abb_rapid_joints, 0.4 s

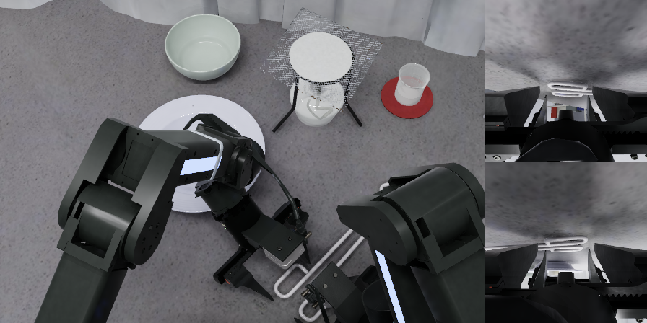R joints 29 147 17 89 -11 -11, 247 -77 18, 53 53 -66, -71 71 0, 80. L joints -24 152 100 -54 44 115, 290 -30 15, -52 -53 -67, 71 -70 -1, 78. Camera 3 -3 877, 49 4 -87, 0 -100 -4
T_ROB_R: MoveAbsJ [29.3,146.5,17.2,88.6,-11.3,-11.4], vmax, fine, tool0;
T_ROB_R: g_MoveTo 79.8;
T_ROB_L: MoveAbsJ [-24.0,152.0,100.4,-54.0,43.9,114.9], vmax, fine, tool0;
T_ROB_L: g_MoveTo 78.5;

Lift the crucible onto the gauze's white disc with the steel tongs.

T_ROB_R: MoveAbsJ [29.1,149.7,18.3,90.5,-11.8,-12.1], vmax, fine, tool0;
T_ROB_R: g_MoveTo 37.2;
T_ROB_L: MoveAbsJ [-23.9,153.1,101.0,-52.9,44.1,115.0], vmax, fine, tool0;
T_ROB_L: g_MoveTo 38.1;
